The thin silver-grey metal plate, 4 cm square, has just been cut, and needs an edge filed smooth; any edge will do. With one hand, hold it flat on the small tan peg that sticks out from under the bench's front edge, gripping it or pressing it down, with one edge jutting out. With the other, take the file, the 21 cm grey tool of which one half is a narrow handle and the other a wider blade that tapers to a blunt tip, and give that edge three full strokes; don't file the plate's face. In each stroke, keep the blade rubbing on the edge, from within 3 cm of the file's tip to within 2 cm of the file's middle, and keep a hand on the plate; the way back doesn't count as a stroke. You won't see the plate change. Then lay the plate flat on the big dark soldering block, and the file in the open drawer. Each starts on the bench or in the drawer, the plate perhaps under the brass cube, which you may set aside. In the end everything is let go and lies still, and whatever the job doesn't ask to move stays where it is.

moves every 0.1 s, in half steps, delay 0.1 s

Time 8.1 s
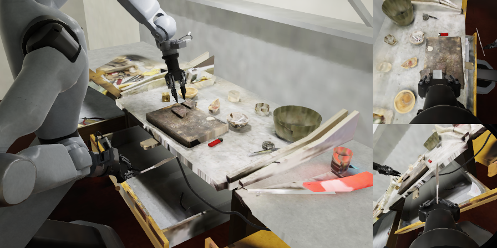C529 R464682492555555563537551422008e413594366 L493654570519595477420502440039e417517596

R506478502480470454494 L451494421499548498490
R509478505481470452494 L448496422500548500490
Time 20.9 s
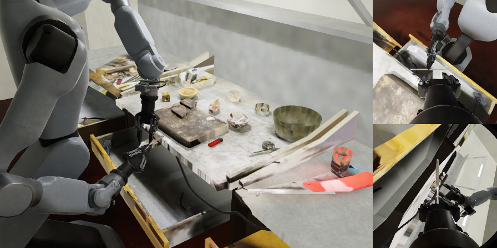C529 R469672522552479583439424520008e389629401 L460679527491595471406501533039e428544601

R502518452489506516494 L507466504
R506526443481506528494 L510452503
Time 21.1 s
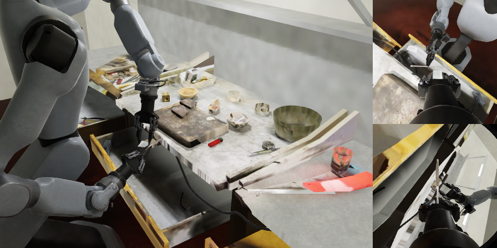C529 R469675517555485582443421524008e388625398 L460676527490595471405500533039e427542601

R509532442476510539494 L512434502e470468516
R515538444472514546494 L512424502e464464516
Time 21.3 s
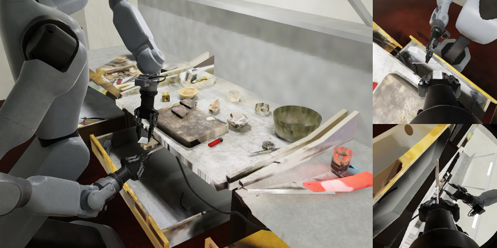C529 R470680511559502581456417534007e386619393 L459671527490595472405500533039e425539602

R515536450472518550494 L543430511497486497490
R518536453473522548494 L568442525497476497490
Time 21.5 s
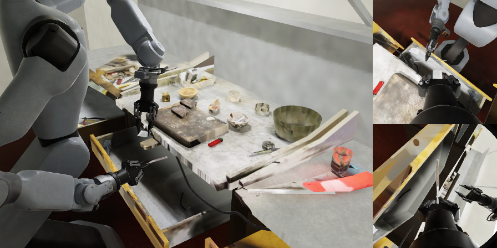C529 R471687504562523575476415546007e383614389 L461664527491595470404500529039e422537604

R518534460474522546494 L590468540499470496490
R522536461474524546494 L598484542499466496490
